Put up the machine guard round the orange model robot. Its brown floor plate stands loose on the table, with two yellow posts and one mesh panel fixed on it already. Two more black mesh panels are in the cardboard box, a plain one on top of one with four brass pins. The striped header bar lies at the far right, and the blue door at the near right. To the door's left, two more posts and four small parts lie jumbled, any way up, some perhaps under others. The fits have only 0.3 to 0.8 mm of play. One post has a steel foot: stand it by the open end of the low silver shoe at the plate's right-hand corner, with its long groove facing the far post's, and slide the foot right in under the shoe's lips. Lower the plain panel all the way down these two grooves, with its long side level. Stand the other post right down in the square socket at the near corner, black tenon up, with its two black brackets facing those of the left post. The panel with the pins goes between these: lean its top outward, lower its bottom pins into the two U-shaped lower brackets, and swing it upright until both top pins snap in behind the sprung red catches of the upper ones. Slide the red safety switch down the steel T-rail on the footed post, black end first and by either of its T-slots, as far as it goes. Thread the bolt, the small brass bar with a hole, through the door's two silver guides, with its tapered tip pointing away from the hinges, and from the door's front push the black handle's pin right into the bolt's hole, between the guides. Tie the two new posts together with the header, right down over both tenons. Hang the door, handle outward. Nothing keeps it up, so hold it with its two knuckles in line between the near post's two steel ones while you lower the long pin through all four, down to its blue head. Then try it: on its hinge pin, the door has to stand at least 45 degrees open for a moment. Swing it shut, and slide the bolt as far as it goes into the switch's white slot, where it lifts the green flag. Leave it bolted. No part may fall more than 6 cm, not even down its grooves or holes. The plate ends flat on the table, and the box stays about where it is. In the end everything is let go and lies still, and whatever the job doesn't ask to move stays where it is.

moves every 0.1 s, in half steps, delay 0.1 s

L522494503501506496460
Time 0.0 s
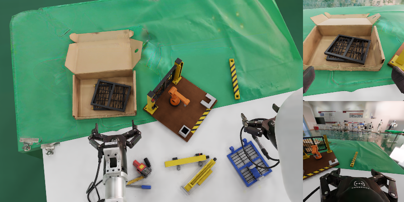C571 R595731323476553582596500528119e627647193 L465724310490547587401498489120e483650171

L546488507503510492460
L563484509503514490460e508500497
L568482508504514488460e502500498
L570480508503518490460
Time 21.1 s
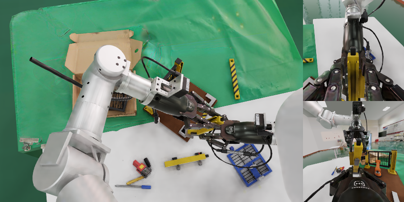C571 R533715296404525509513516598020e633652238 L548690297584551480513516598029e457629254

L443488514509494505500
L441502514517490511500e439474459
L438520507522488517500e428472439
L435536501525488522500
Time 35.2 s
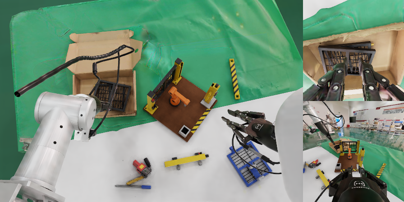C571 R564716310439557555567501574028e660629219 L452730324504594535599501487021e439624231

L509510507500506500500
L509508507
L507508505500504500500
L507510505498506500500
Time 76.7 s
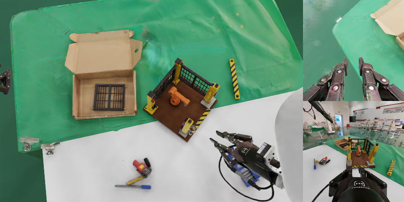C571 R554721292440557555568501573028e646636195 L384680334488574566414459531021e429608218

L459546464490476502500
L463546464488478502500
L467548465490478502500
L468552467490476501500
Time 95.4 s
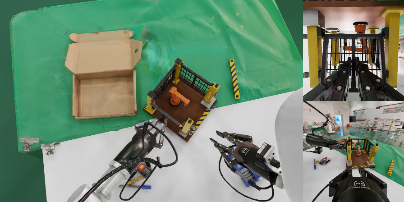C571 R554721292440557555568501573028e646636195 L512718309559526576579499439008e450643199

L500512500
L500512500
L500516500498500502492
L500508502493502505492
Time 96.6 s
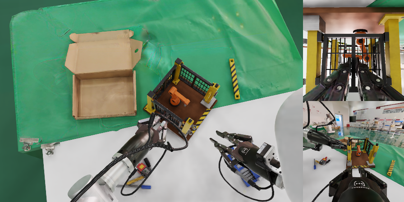C571 R554721292440557555568501573028e646636195 L513720311556540572579499439008e444637201

L500502502495502507492
L500502502495502505492
L500502502493500505492
L500502502493500505492
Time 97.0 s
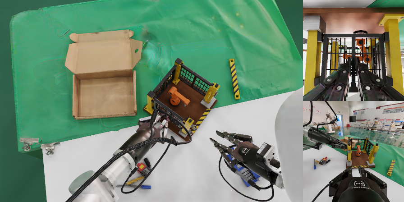C571 R554721292440557555568501573028e646636195 L513720311555545570579499439008e441634202

L500502502495502507493
L500504502495502505493
hold
hold
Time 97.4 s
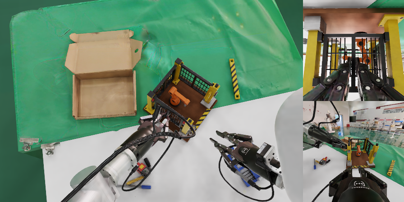C571 R554721292440557555568501573028e646636195 L514720312554550568579499438008e439632205

hold
hold
hold
R514490514505498497511 L498502500500500502514
R526480530511496492511 L498502500500500502506
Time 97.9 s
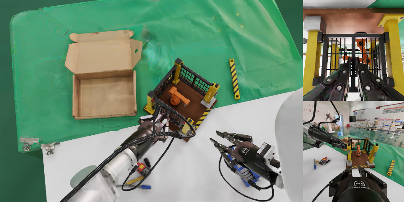C571 R554720293440557555567500574030e646636196 L514720312554550568579499439009e439631205

R536468546518496487508 L495498495
R539464550518494485500 L489494490
R543464549518494485500 L488492486
R528478530512496490500 L491496491
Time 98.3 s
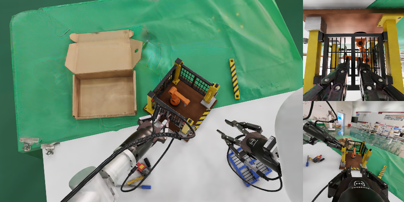C571 R562714302443556560564483575038e648635197 L512719311554550568579499438014e438630204

R526478532512496490500 L488492484
R534472541516496486500 L481484477
R543464553520494485500 L476482472498498500500
R526476532511496492500 L487490482
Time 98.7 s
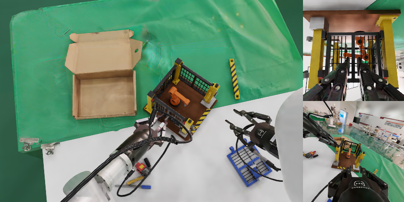C571 R568708310446554564559470575038e651633199 L509715307553550568579499439014e436626201

R528476532512496490500e511492510 L489486480495498495521
R534470541516496486500 L485476478491496493521
R543464551518496485500 L479472475489496492515
R526478532512496490500 L488482482495498495500
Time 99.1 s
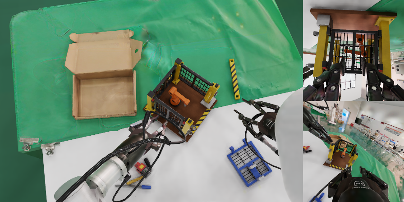C571 R574704316448553567555460573038e654631202 L507712304554551567580493441032e434621199

R527476534514496490500 L490480482491496491500
R536470544516494486500 L489470478484494484500
R543466549518494485500 L485464476484494486500
R528478532512496490500 L490478486491496493500
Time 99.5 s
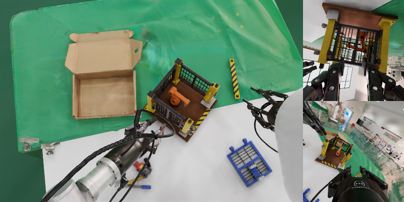C571 R580698324450550571548447570038e658627206 L505706300556551565582481445034e431613198

R528480530512496490500 L492480483489496490500
R536472542516496486500 L489472478484492486500
R543466551518494485500 L483466477484492486500
R526480532512496490500 L492480485491496491500
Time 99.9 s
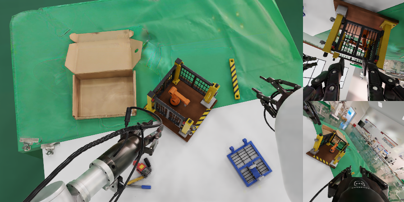C571 R587692332452546575541436566038e663623211 L503700296557552563582468452034e428605199

R526480530512496490500 L490488482489496490500
R533472539516494486500 L487486476484494486500
R540466546519494483500 L481484477484492487500
R530462543521490481500 L480492473478490483500
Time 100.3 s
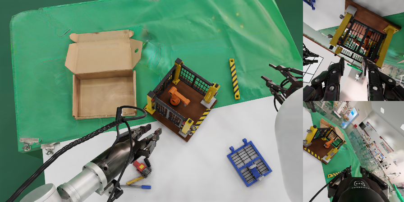C571 R593686340453542578532426559038e666617218 L501696293560552561580456459034e427598199

R522454544523486479500 L479498465473488478500
R507452535524482477500 L473504466473488480500
R494454525524480477500 L473506466473488480500
R487454520524478477500 L473512466473486480500
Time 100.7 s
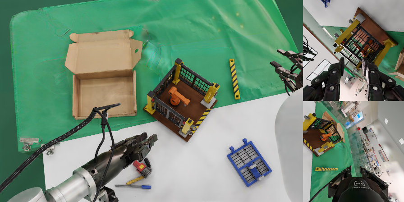C571 R596677347450536579514414548038e669610225 L498695286564553556574437477034e427593199

R485454518523480479500 L471520463473486480500
R485452518523480479500 L473532462470488481500
R483452518523478479500 L473540464470488481500
R485450520523480479500 L474540468470486481500
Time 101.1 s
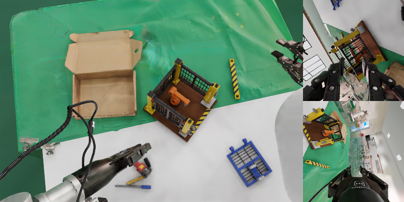C571 R592667351443531576494406533038e671604231 L493699279567554551564423499034e427594199

R487450522523480479500 L475544466470486481500
R485452520523480479500 L475552466472486482500
R489452523523482479500 L474562468472486484500
R492468513514488488500 L483544479481492491500
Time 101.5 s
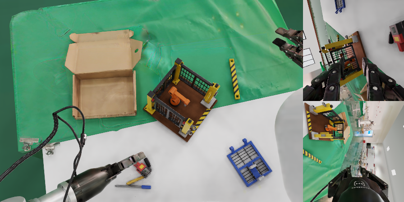C571 R588657354436528572473405513038e671600236 L488710271570555545549417525034e428602199

R494470513514490490500 L484546484485494492500
R490472511516486486500 L483558479479490489500
R490468513514488488500 L481564477479490491500
R487474506514486488500 L481562479479492491500
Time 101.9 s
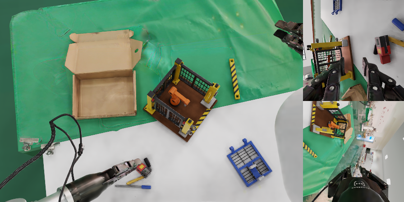C571 R587652356433527569465406502038e671599238 L486719267572555543542417537034e430611201

R484478498514484486500 L481568477477490489500
R486482500512486488500 L481566479481490489500
R478488487514480486500 L481560479483492491500
R471492478516474484500 L480554483483492493500
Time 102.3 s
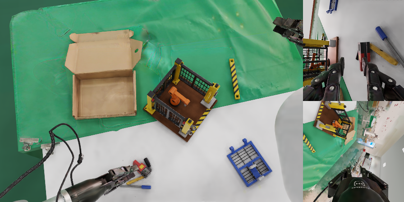C571 R583648355427528562455412486038e670599240 L484732262574555539531420552034e435625205

R468498471515472482500 L485532492490496499500
R468498473515474482500 L492512497
R466496471517472482500 L496500497
R466498469515472482500 L496502497e503504490
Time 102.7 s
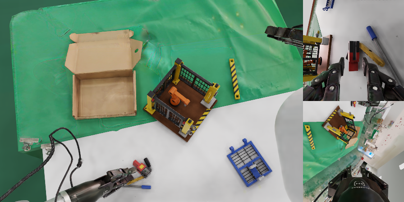C571 R576649348419533549448422466038e669601243 L483736261574555538529422556034e438630207

R468498471515474482500 L496502497e505506493
R464496468517472482500 L497498506
R464498468515472480500 L499502496
R466496471515472480500 L497502495
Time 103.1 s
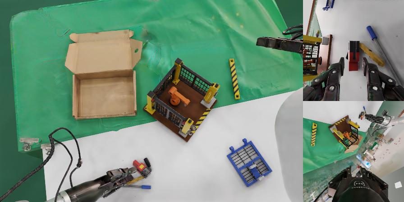C571 R570650341416541537445435448038e668602247 L482736261574555538529422556034e438630206

R464492468517472482500
R465496466517472482500
R469504463515470482500
R473510462513470482500
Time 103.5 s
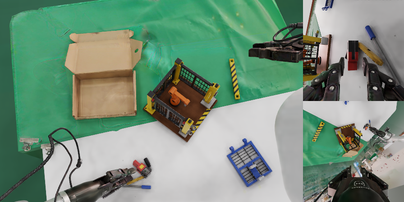C571 R564651333416549524450449430038e666603252 L482736261574556538530423556034e438630206

R486520459511470479500
R492526456511470479500
R499530455511470481500
R501534454509470479500
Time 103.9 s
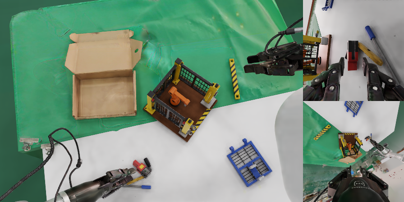C571 R562656324421560511460463416038e663604257 L482736261574556538530423556034e438630206

R501536454509470479500
R499534451511470479500
R501536450509470479500
R499534449509468479500
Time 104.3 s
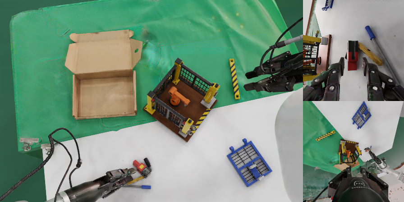C571 R564665315431572500473474407038e661604261 L482736261574556538530423556034e438630206

R499534451509470479500
R499532455509472481500
R498520469506480489500
R498516475505484491500
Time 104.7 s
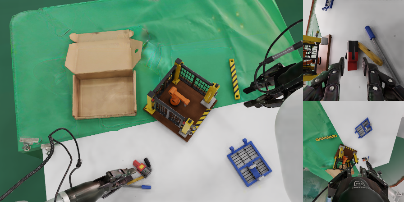C571 R564670307440580493487482403038e659604265 L482736261574556538530423556034e438630206

R502520476506486489500
R498516473503486490500
R499514480503488492500
R498512484503490494500e497486508
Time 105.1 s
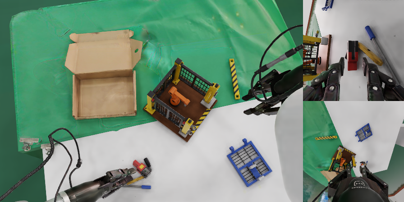C571 R565674303447584491495486401038e657604267 L482736261574556538530423556034e438630206

R499506490501494496500e501484504
R501504494500496498500
R501506492503496496500
R499508490503494496500
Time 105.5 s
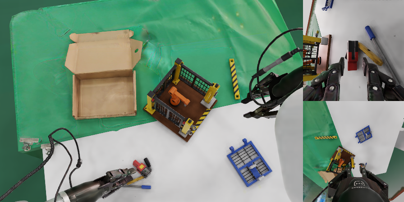C571 R565675301450586490499487401038e657602268 L482736261574556538530423556034e438630206

R499506490503494496500
R499508490501494496500
R499506492500494498500
R499502496
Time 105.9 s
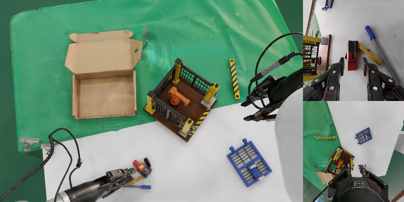C571 R565677299452587489503489401038e656602268 L482736261574556538530423556034e438630206

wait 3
L502502502
L506504503500498500500
L507504505
L507506505
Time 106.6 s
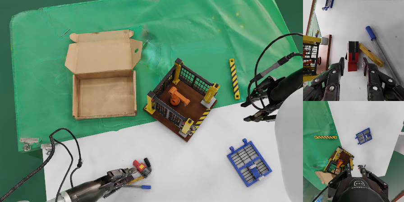C571 R565677299452587489503489401038e656602269 L483737261574555538529423556034e439631206

L505506507500498500500
L507508507
L507508507
L507508507502498500500
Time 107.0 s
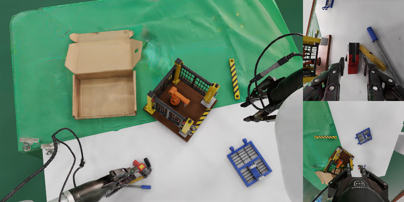C571 R565677299452587488503489401038e656602269 L485738262574555539528423556034e439632206

L507506507
L507508505
L507508507
L507508507
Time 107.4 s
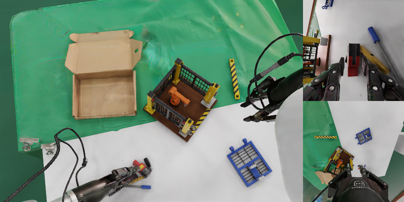C571 R565677299452587488503489401038e656602269 L487739263574555540528422556034e440633206

L505508507
L505506505
L504506503
L502506502
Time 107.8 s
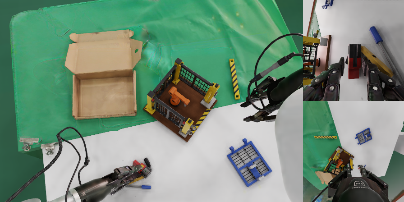C571 R565677299452587488503489401038e656602269 L488740264574555540528422556034e441633206

L502506502498500500465
L498506500498500502465
L498502500500500500477
L498502500500500500477
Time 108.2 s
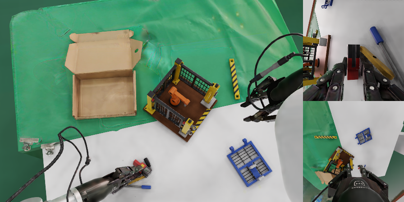C571 R565677299452587488503489401038e656602269 L488740264574555539528422556023e441634207

L498502502500498502477
hold
hold
hold
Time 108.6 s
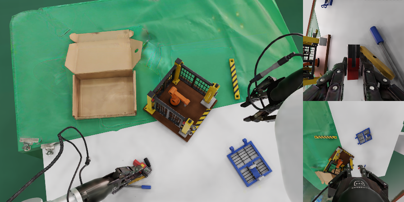C571 R565677299452587488503489401038e656602269 L488740264573555540528422557023e440633206

hold
hold
R486526496 L500492500
R471552494 L500482500
R462564486 L506464503504504499490
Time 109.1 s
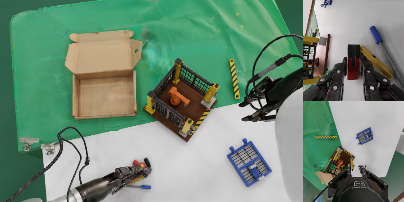C571 R562682299453587489503490401038e655604269 L488739264573556540528423557023e439631205

R464564487 L513452506508508499490
R479538489 L526448514518516503490
R493512493 L538448518524522504490
L545450523526524504490
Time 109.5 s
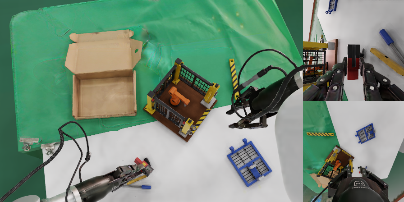C571 R558690297453587488504489401038e653608271 L492730266576553538535418545023e436626204

Re499514496 L543450526528526504490
Re499514496 L545448527530526504490
L544446529530526504490
L545450527530526504490
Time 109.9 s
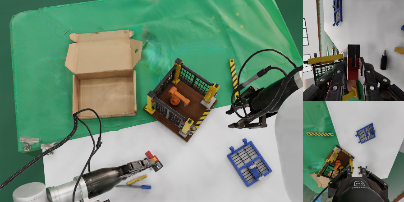C571 R558690297453587488504489401038e652609270 L499723270580550534544414524023e434623205

L544452529530524504490
L543456526530524502490
L543458526532524501490
L547460527530524500490
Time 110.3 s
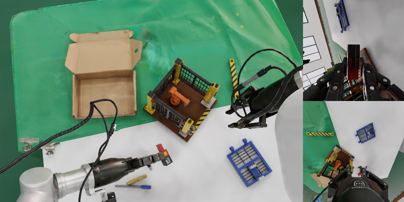C571 R558689297452587488504489401038e652609270 L508714275584546529550414493023e434623208

L547460525530524500490
L547458525532524501490
L547460523532524501490
L547460525533522499490
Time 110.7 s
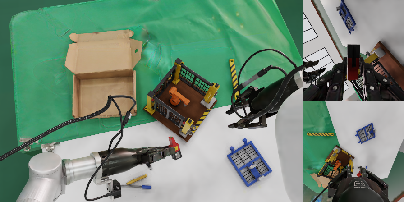C571 R558690297452587488504489401038e652610270 L516709279587543524548418469023e435625211

L547462525533522499490
L545466523533522499490
L547464525533522497490
L545468525533520499490
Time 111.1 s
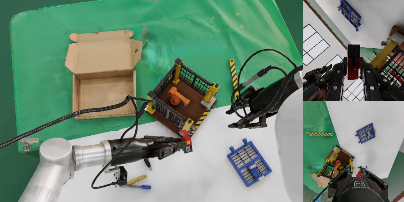C571 R558690297452587488504489401038e652610270 L525703283591538519541429443023e437628216

L543468525533520499490
L545470523533520497490
L545470525533520497490
L543474525533520497490
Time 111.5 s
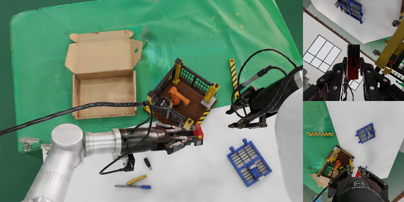C571 R558690297452587488504489401038e652610270 L535698288594533513530447421023e442633223

L543476525533518495490
L543480525533518495490
L540482520531516494490
L526486516519510497490
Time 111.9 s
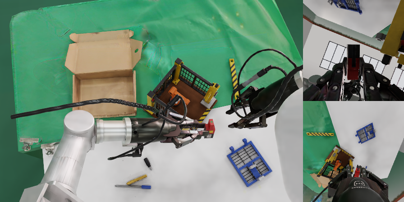C571 R558690297452587488504489401038e652610270 L543694293596527508517468407023e447637230

L519490511514508498490
L521488509517510496490
L521488509515510496490
L517490509512506498490
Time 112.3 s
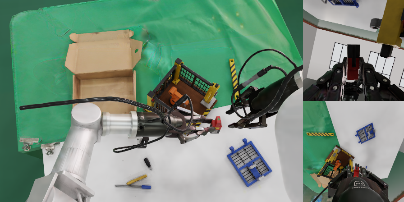C571 R558690297452587488504489401038e652610270 L546693295596526506512476404023e451638234

L513490508510504498490
L511492506510506498490
L512492504508506497490
L512492504508504499490
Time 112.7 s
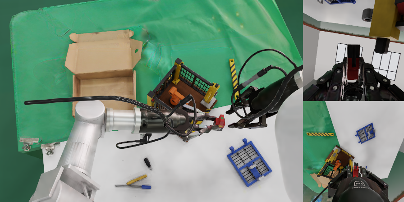C571 R558690297452587488504489401038e652610270 L549692296597524504508484402023e453639237

L512492504508504499490
L510492503506504499490
L506494501
L502494498
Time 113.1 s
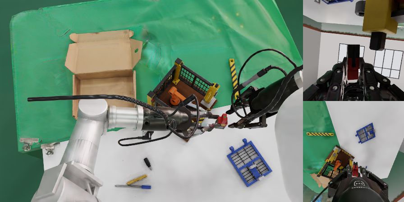C571 R558690297452587488504489401038e652610270 L550692297597524503506487401023e455639239

L502496498
L502496498
hold
hold
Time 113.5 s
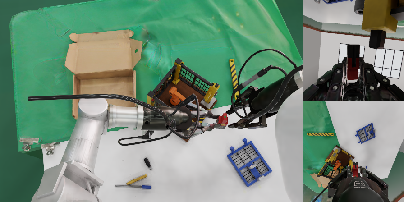C571 R558690297452587488504489401038e652610270 L550692297597524503506488401023e455639239

hold
R498504500
R498506498
R496508497500502500500
R496510497498502502500
R495512495
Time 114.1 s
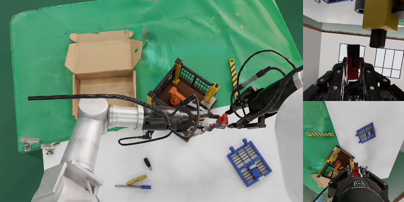C571 R557691297452587489503488401038e652610270 L551691297597524503506488401023e455639239

R496510497
R496508497
R496510497500502500500
R494512497
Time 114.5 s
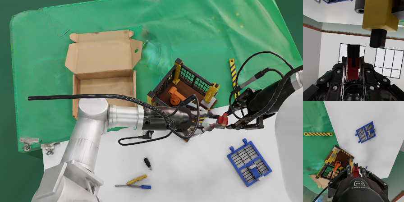C571 R557692297452587488502488401038e652611270 L551691297597524503506488401023e455639239

R497508495
R497508495500500502500
R496510497
R496512497498502502500
